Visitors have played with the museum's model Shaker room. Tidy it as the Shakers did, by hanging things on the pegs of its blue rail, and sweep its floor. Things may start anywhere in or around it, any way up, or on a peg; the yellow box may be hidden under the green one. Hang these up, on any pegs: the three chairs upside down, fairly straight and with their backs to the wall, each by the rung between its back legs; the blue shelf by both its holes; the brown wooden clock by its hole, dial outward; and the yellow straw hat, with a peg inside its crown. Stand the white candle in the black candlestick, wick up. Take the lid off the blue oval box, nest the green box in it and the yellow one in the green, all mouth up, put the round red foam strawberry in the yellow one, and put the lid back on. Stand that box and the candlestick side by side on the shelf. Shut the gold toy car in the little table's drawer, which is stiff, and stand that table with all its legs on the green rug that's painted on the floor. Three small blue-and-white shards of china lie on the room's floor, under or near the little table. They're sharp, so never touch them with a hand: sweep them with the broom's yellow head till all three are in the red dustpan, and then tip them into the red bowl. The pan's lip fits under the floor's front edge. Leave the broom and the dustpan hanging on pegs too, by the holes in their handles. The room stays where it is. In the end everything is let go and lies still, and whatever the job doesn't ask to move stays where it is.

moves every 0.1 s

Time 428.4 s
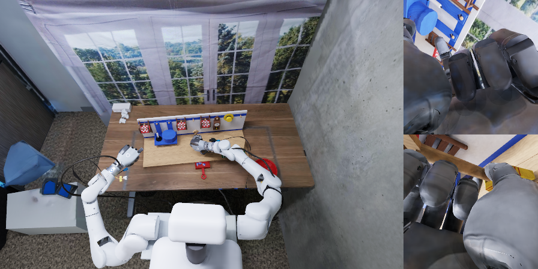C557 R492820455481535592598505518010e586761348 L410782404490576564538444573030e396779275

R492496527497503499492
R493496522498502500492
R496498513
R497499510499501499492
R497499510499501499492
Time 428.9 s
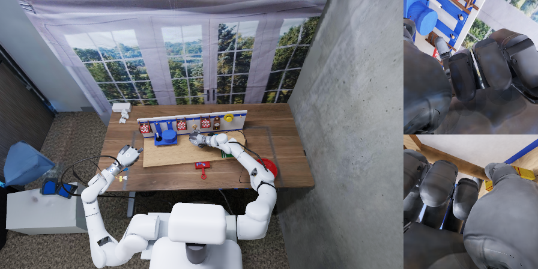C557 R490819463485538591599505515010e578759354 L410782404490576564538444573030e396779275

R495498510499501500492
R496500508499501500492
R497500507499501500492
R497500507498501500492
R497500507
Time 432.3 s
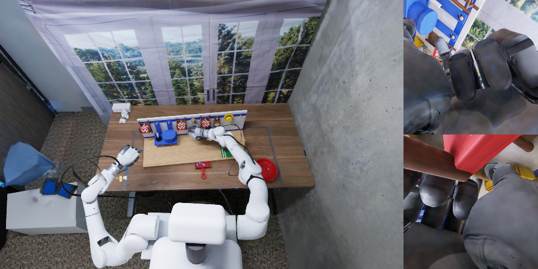C557 R488820475487541590599505512010e563753361 L410782404490576564538444573030e396779275

R500500500500500500513
R500500500500500500509
hold
hold
hold
hold
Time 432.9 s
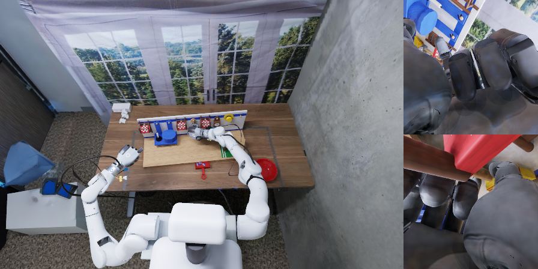C557 R488820475487541590599505512018e563753360 L410782404490576564538444573030e396779275

R500497499500500500514
R501495499500500500514
R504492491500500501506
R506490483
R507491472498500500500
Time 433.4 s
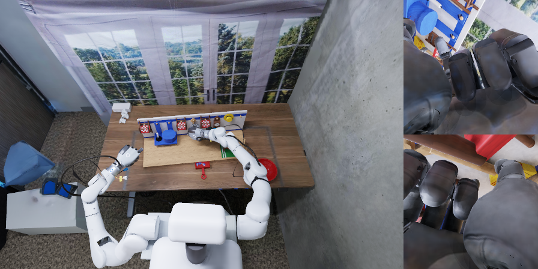C557 R489816470487541590599505512031e570754358 L410782404490576564538444573030e396779275

R506492465496499499500
R504494476
R506500477497500500500
R509506470494501499500
R511509465493500499500
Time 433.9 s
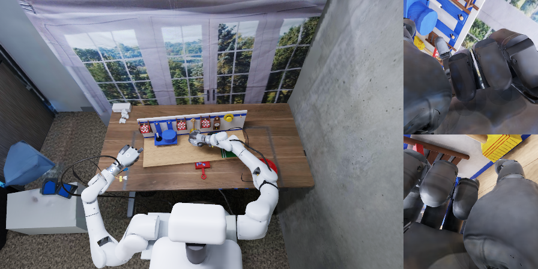C557 R491816456487549586599505512031e582756353 L410782404490576564538444573030e396779275

R509508465493500499500
R511510466493500498500
R510510466494500498500
R511510466494500499505
R510510465494500499505
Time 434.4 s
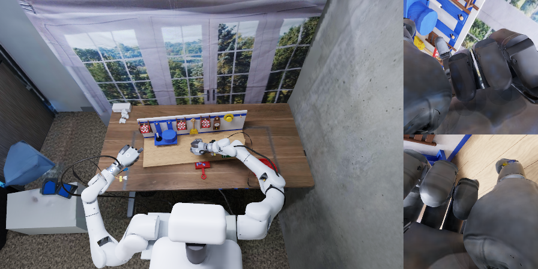C557 R495820438488559580599505511034e591758347 L410782404490576564538444573030e396779275

R511510466494500498500
R511510465494500498500e517498488
R511510465494500499500
R512512465494499498500
R511513464494500498500
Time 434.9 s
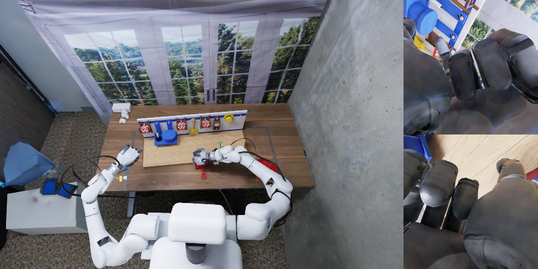C557 R499825421490567573599504511035e598758340 L410782404490576564538444573030e396779275

R511511466494500498500
R511510465494500498500
R512510467494500498500
R510510470495500499500
R509509476496500499500
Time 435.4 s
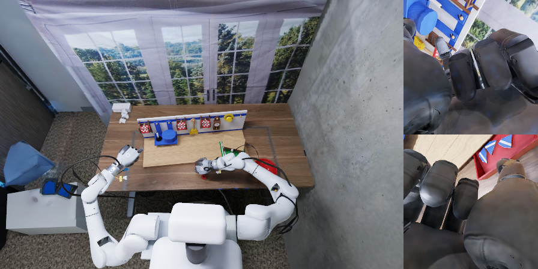C557 R503830405491575566599502511035e604758334 L410782404490576564538444573030e396779275

R507508480496500499500
R505505488
R505505491498501499500
R505507491497501499500
R504507492497501499500
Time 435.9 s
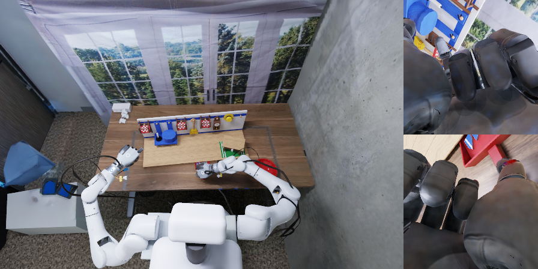C557 R505832399492578562599502510035e605759332 L410782404490576564538444573030e396779275

R504507493
R504507494498501499500
R504507493
R504507493498500499500
R503506494
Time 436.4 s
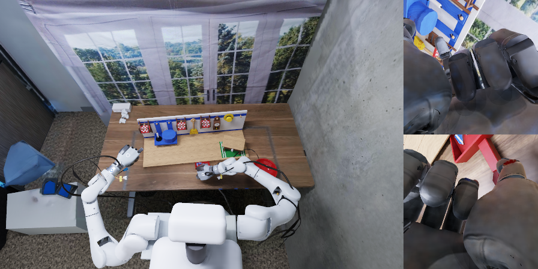C557 R506835397493579561600501509035e605759331 L410782404490576564538444573030e396779275

R502503497
R502502498
R502502498
R502502498
R502502498
R502502498
R501501499
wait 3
R500509506
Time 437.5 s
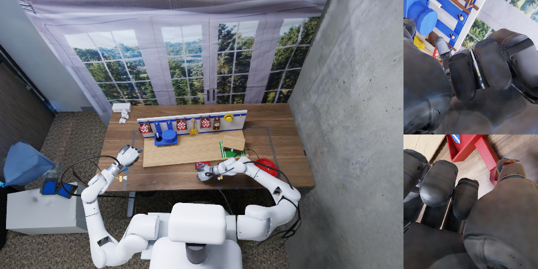C557 R506836396494580560600501509035e605759331 L410782404490576564538444573030e396779275

R499518512499500500500
R497518513
R497513512
R498509506500500500482
R498507501500500500482
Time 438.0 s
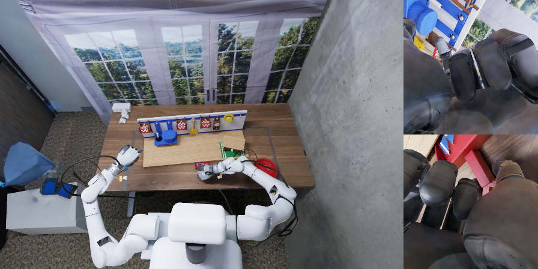C557 R506844400494580559600501509022e602762333 L410782404490576564538444573030e396779275

R498503499500500501476
R498501500500500501483
R499501500500500500489
R500500501500500500489
R500500501500500500489
R501500493
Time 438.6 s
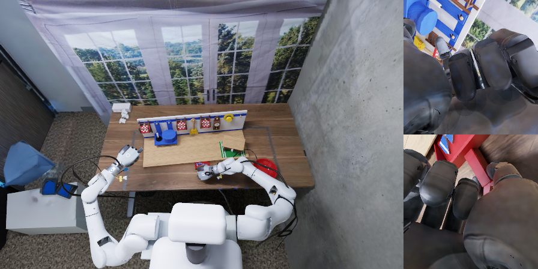C557 R506844400493580559600501509014e602762332 L410782404490576564538444573030e396779275

R502499485
R502495486503500500490
R501491492506500501490
R500486496509500502490
R500483497511500502490
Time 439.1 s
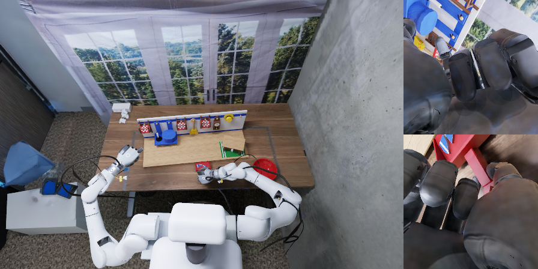C557 R507840395493574566600501509014e607761326 L410782404490576564538444573030e396779275

R499483496511500502490
R499484496510500502490
R499491497506500501490
R499497499
R499498501
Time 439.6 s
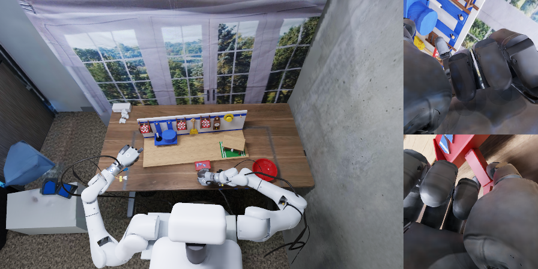C557 R507836394492567574600501510014e611760321 L410782404490576564538444573030e396779275

R499498502
R499498502
R500498502
R500498502
R499498502
R499498502
R499498502
R499498502
R499498502
R499498502
R499498502
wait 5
R504495500500505501490
R509491500500511501490
R519493499500515500490
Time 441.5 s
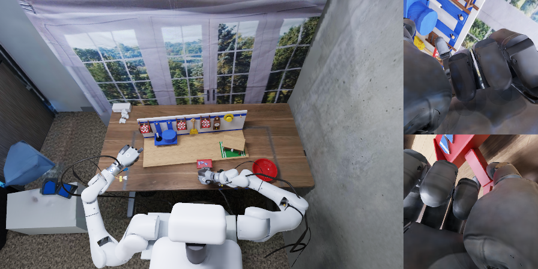C557 R509833395500566575600502499014e612759318 L410782404490576564538444573030e396779275

R525495499500517500490
R530497500500519500490
R532499500499519500490
R534500499499519500490
R535500500499519500490
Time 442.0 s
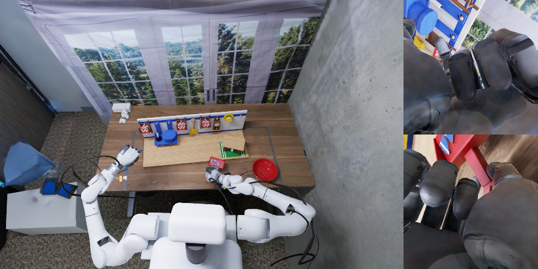C557 R525831396525566571593503464014e617756310 L410782404490576564538444573030e396779275

R535501499499519500490
R536500500499519500490
R536500499499518500490
R537500499500518500490
R523501498499511500490e501502488
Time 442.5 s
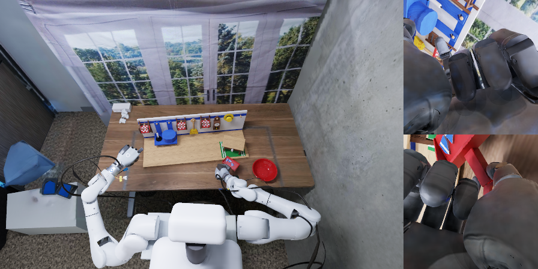C557 R542830397546566559577503436014e619753304 L410782404490576564538444573030e396779275

R522501497499511500490e501503488
R530499499500516500490
R523500498500511500490
R523500497499510500490
R532499498499515500490
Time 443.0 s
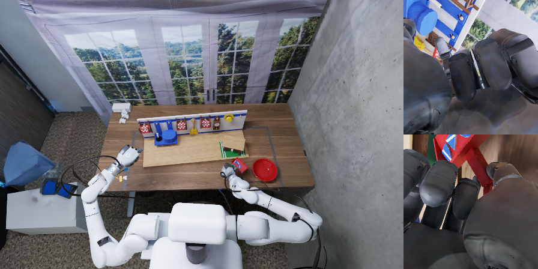C557 R555829396558567547560503420014e620753300 L410782404490576564538444573030e396779275

R526499500500512499490e500502491
R524499498500511500490e499504490
R530500497500514500490
R527500498500512500490
R522501499500510500490
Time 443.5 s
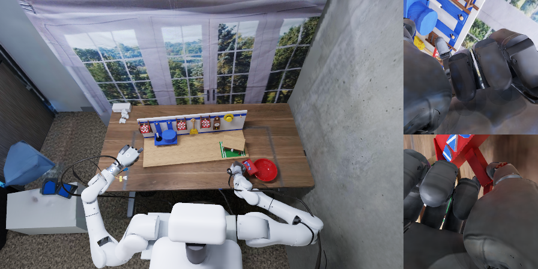C557 R568828396567566533542504409014e620754296 L410782404490576564538444573030e396779275

R521501499499510500490
R520502499499509500490
R515501500500507500490e497508492
R511501499500505500490e496509491
R509503499500504500490
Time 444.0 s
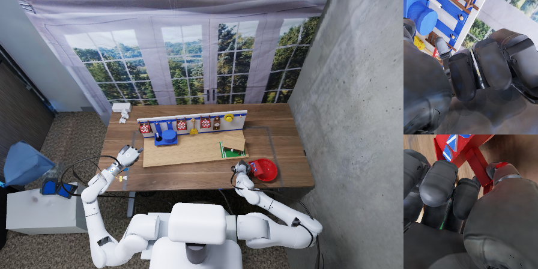C557 R576828395570567524529504405014e619756294 L410782404490576564538444573030e396779275

R509503499500504500490
R508503499499505501490
R507503500499504501490
R507503501500504501490
R508502501500504500490e496509495
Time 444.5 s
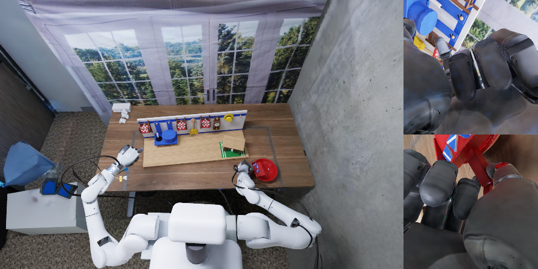C557 R580829395571568519522504403014e618757294 L410782404490576564538444573030e396779275

R505502500e496507495
R502502499
hold
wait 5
R501498501499500505490
R501495501498500509490
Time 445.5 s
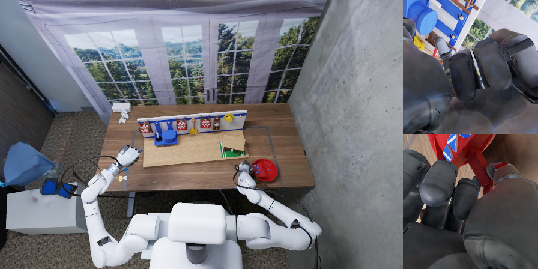C557 R580830395568572516521502402014e618757292 L410782404490576564538444573030e396779275

R505490503498500510490
R505491503498500510490
R507490503498500509490e505486488
R506491502498500510490e502494483
R506493502497501511490
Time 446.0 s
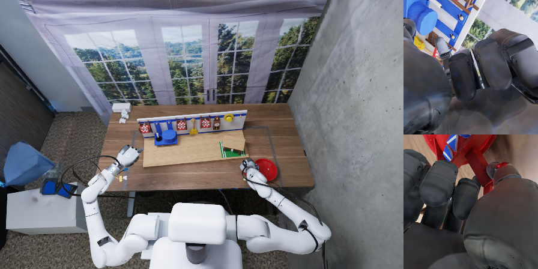C557 R581827395551585512521502402014e622748288 L410782404490576564538444573030e396779275

R507493502497501510490
R507492503498500510490e497508484
R507492503498500510490e495515483
R506493503497502512490
R506492504498501511490
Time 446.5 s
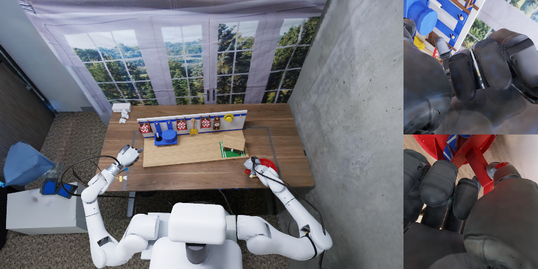C557 R582824396533594508521501402014e621750283 L410782404490576564538444573030e396779275

R507492504498501511490
R506494502497501511490
R508494504497501511490e498506500
R509495504498501511490e498507501
R510494506498501511490
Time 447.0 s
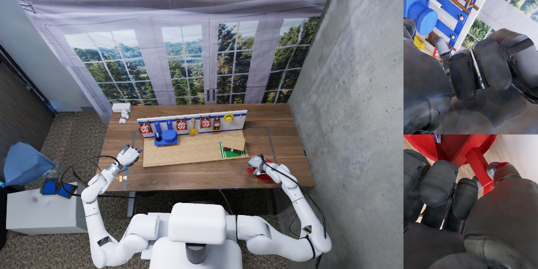C557 R585822396513599502520500402014e620751282 L410782404490576564538444573030e396779275

R510494505497500511490
R511494506498500510490
R510496505498501510490
R509497504497501511490
R509497504497500511490
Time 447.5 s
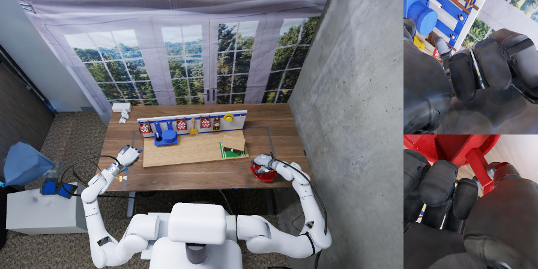C557 R588820397492600498520499402014e621750286 L410782404490576564538444573030e396779275

R510496504497500510490e498506515
R511497504497500510490e497509517
R509496506497501512490
R510496506497501511490
R507498505498500506490
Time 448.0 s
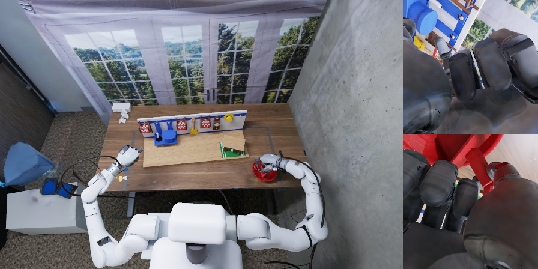C557 R593818398474596492520498402014e620753295 L410782404490576564538444573030e396779275

R505498504499500506490
R504497503498500508490
R506499504498501507490
R505497505498501507490
R505496504498500509490
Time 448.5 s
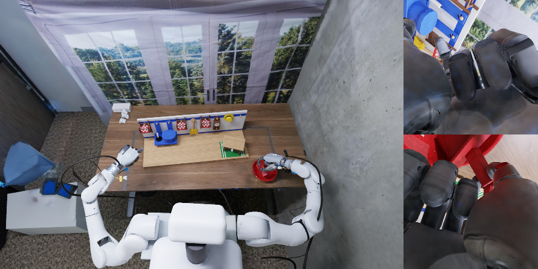C557 R596817398462592489521497402014e618755302 L410782404490576564538444573030e396779275

R505498504499500507490
R503499505
R500498503
R499498501
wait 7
R500489500
